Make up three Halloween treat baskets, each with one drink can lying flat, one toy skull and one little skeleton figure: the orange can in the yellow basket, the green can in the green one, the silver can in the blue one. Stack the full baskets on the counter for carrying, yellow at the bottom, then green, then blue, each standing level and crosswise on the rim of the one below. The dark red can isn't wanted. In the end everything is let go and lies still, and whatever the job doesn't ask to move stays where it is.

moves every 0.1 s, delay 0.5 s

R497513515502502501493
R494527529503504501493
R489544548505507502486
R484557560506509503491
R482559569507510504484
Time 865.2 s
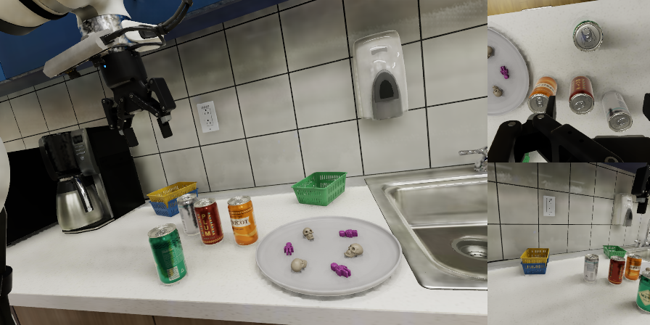C510 R455506377509600505409506540088e428420257

R482556574507511505491
R483541582507511505484
R484527589507511505491
R484513597507511504484
R484506601507511504491
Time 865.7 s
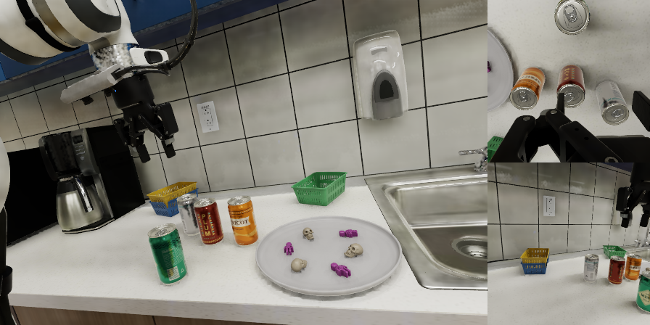C510 R452517389509599511411503545070e431418268

R483505603508511504488
R483507603508511504494
R482513602508511504494
R480519601508510504500
R482523589507509504500
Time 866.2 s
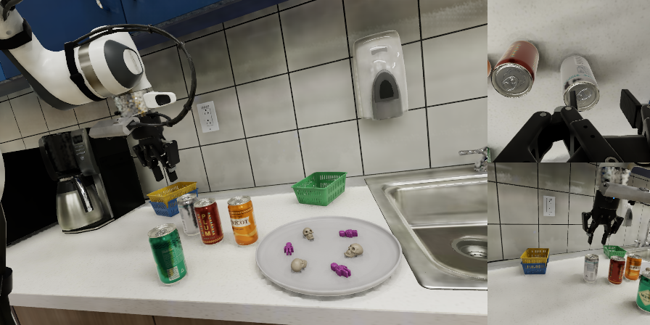C510 R445530416505598519417493556046e438417296

R485525579506508503500
R492522558504506501500
R496516542503504500500
R499507527503503500500
R501500517502502499500
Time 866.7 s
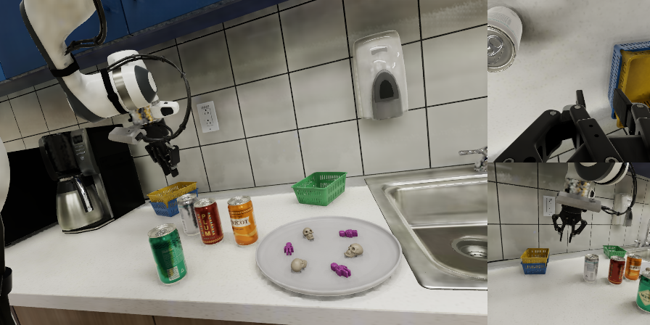C510 R438533449503596528425484564035e445425321

R503496511502502499500
R503495508
R503496507
R502496506
R502497505
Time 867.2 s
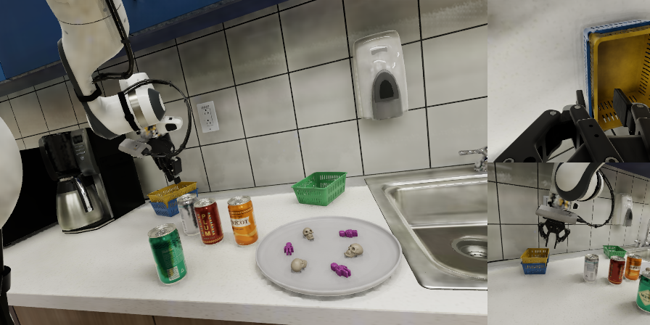C510 R434542465502595531429480568035e447436336

R501499503
hold
hold
hold
hold
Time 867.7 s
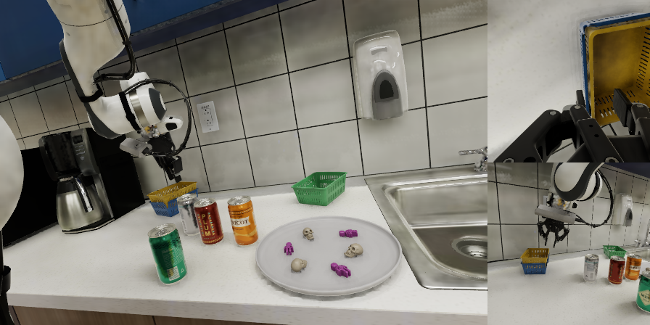C510 R434540467503595532430479568035e447436337

hold
hold
R503505504500497500500
R506510508500494500500
R508516511500491500500
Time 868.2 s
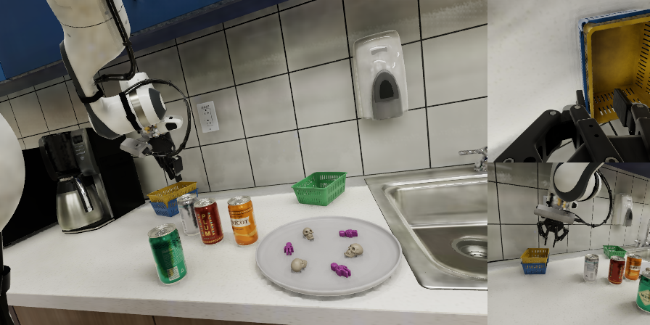C510 R434541467503595532430479568035e446436337

R509521514500490500500
R507524514501491500500
R503525513501493501500
R499524511501494501495
R497521510501496501495
R496515509502496501495
R496511508502497500500
R496506506502497500500
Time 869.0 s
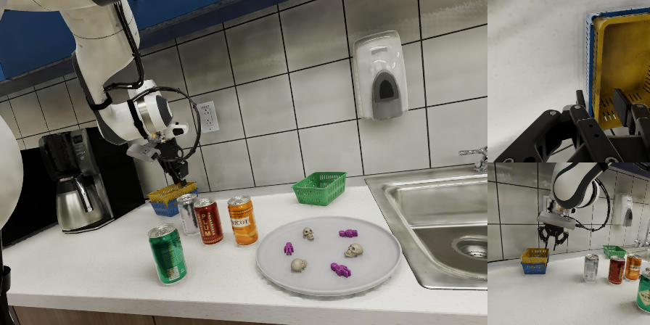C510 R437547470502595531426481564035e448440341

R497503505
R498500504
R499499504
R500499503
R500500503
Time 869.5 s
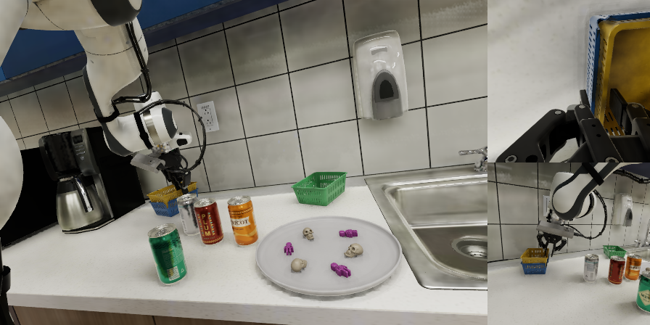C510 R436554472501595531424480562028e449445345

R500499502501498500471
R500499501500498500471
R500499501500499500475
R500499500500499500485
R500500500500499500493
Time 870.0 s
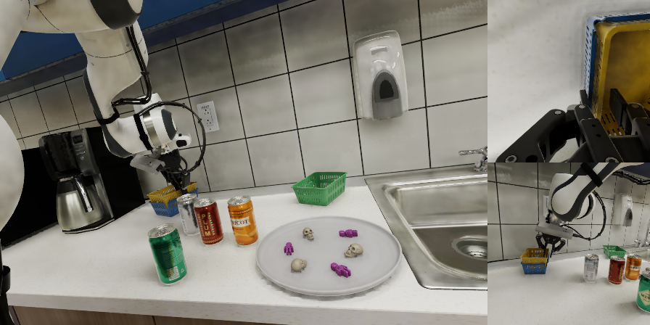C510 R435555473501595532424480562028e448446345

R500499500500499500493
R500493500500499500493
R500487500
R500482499
R499479498
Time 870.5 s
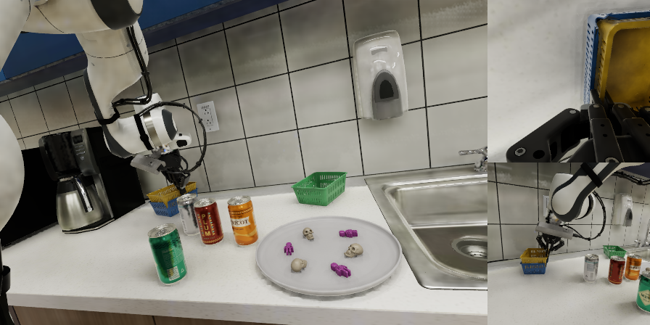C510 R435555473501595533424479561006e449446346

R499480495
R498482492
R498487491497500501493
R497490490497500501493
R497493490497500501493
R496494490497500502493
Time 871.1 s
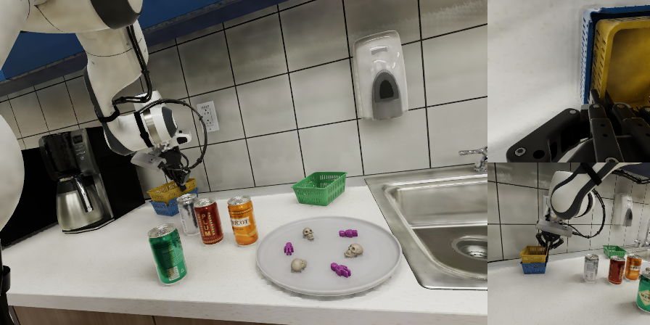C510 R436552475501594535423479560006e448445345

R496494490497500502493
R496494490497501502493
R497494491497501502493
R498495493
R500497495
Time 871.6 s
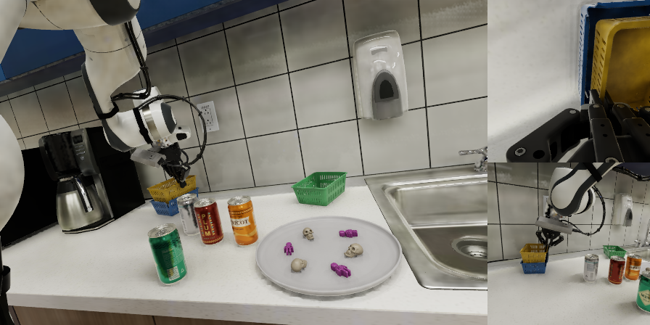C510 R436549476501594535423479560006e448444345

R501500496
R502502497
R501503498
hold
hold
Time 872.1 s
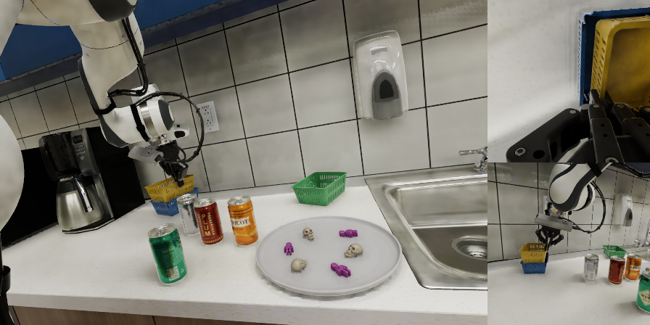C510 R435547474500595532423480561006e448443344

hold
hold
hold
hold
R502487500
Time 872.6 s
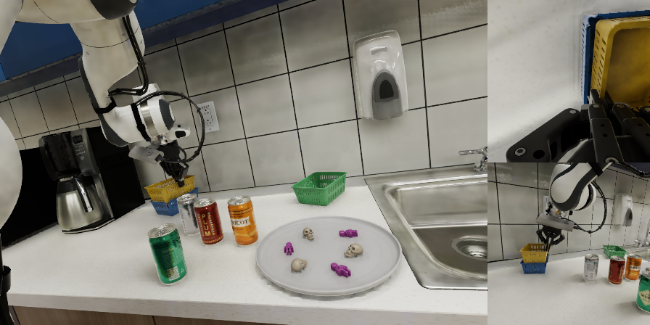C510 R435548473500595531424480561006e449443343

R503475499
R514468494501498500493
R525467487500496499493
R545478477499493499495
R559489470498491499495
R570499464498490499495
R574504463499489499495
R573504463500488500495
R571502465500488500495
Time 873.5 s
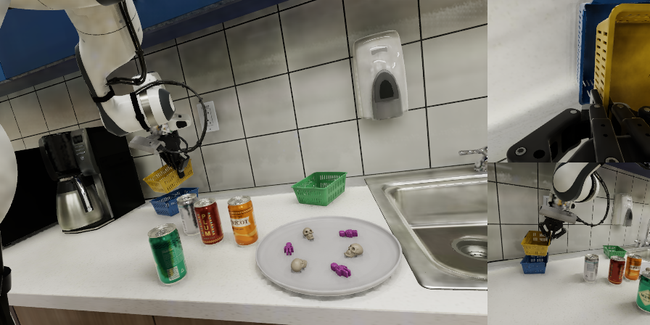C510 R439539473499594534422478559005e450439339

R568506467501488500495
R566509469501488499495
R562520471501488499495
R560528473501488500495
R551534480501489500495
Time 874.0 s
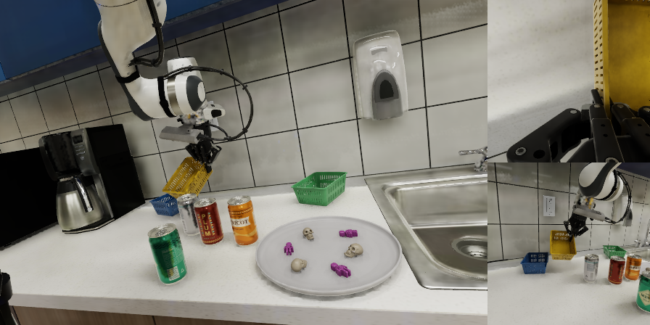C510 R467538461495595531415479549005e460434331

R543539487502491501495
R527540497502494501495
R514539504502496501495
R505532509502498501495
R500528509
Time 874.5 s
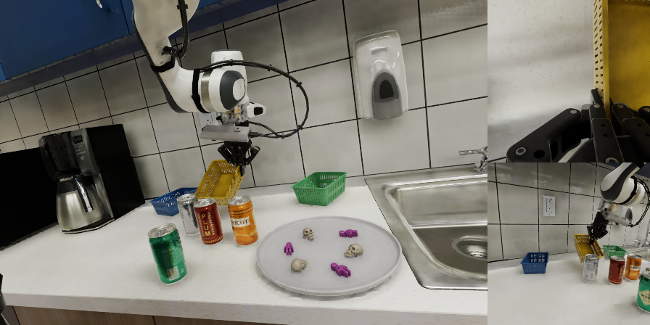C510 R493544447491595529409481535005e469433324

R500528506
R500528504
R500526503
R500524503
R500522503
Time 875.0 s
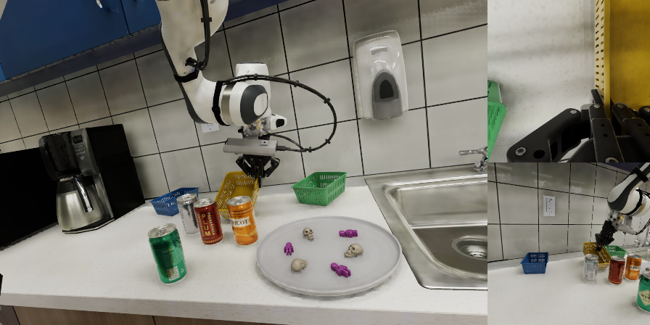C510 R503553443489595530407480530005e476437325

R501520504
R501518504
R502515504
R502512505
R502510504
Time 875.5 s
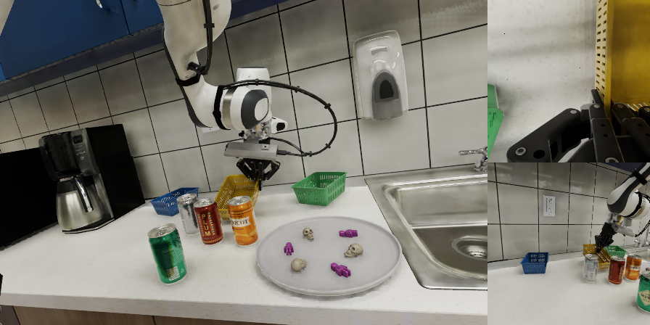C510 R502556443489595531407479530005e477438326

R502510504
R502510504
R502510504
R502510504
R502510504
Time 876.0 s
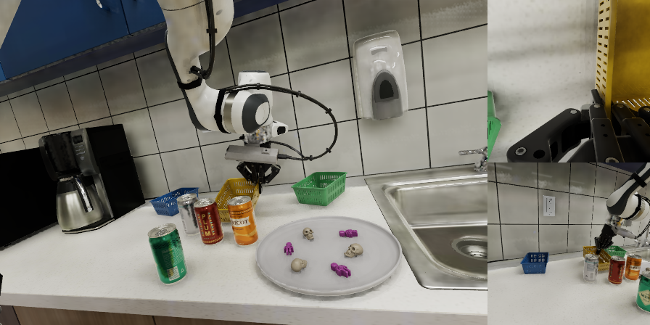C510 R502558443488595530407479529005e478439326

R502510504
R502510504
R502510504
R502510504
R502509504500499499519
R502509504500499499519
R503509504500499499517
R505504505501500499508
R507487505
R508474503
R510464496500500498507
R510458487498499499507
R512460468495497498509
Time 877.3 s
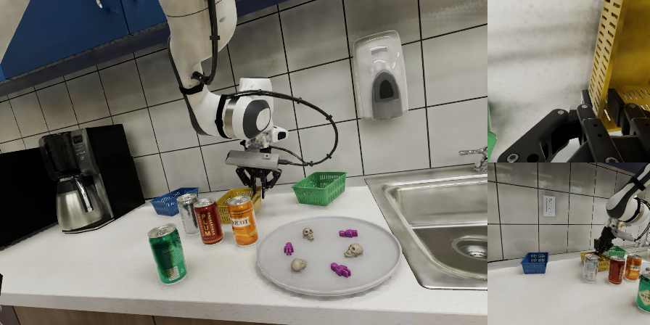C510 R501562443487595530407478528024e479441327

R515463453493496498500
R516475433490494497506
R516486416488493496500
R515494405487492496500
R515498400487492495500
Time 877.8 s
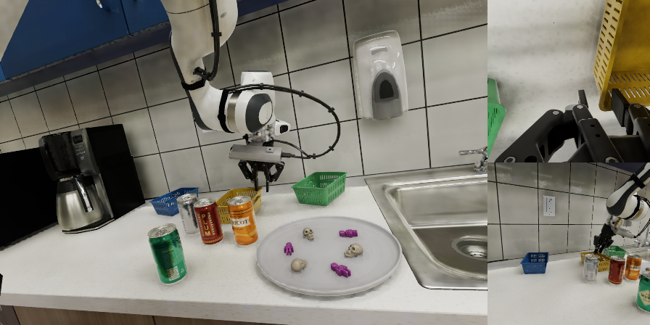C510 R505556445489594531406480528031e478440326

R516499398486491494500
R516499398486491493500
R514501404487492493506
R512503409488492494506
R507507426490494495500
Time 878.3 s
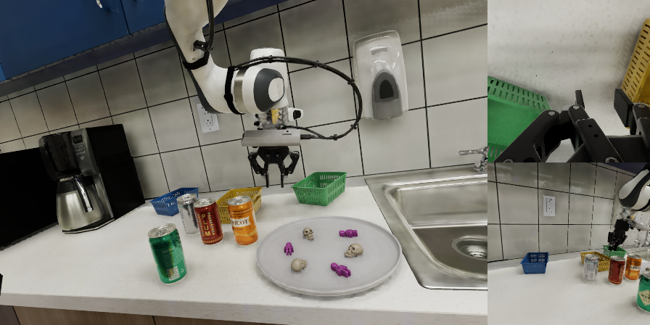C510 R515552425491597521403487521037e475432318

R504510440492496496500
R499510460494498497500
R497509475497499498500
R496503485
R497499490
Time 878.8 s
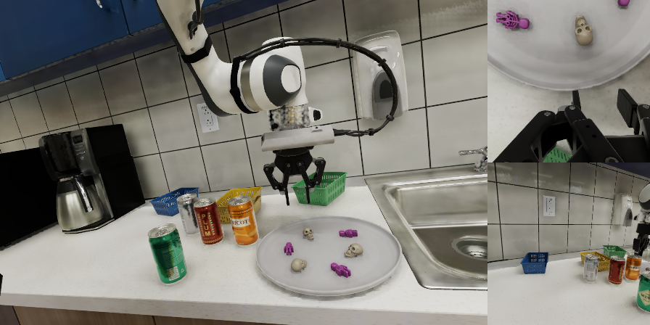C510 R524556395497600506401496511043e470426309

R498497491
R499497492
R499496492
R499496493
R499495495
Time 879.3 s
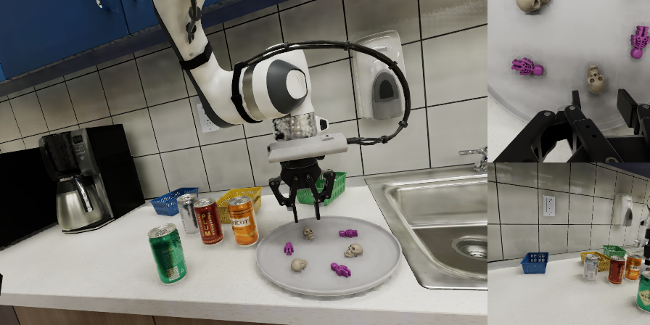C510 R524561384498600500400498508043e469425307

R499496497
R499498499
hold
R499501502
R499501502
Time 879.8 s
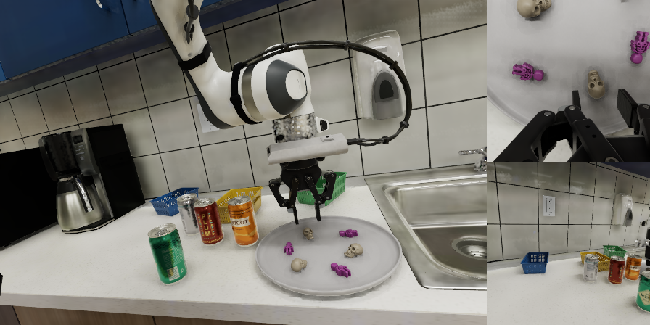C510 R524561382499600500400499508043e469424306

R499501502
R500501502
hold
hold
hold
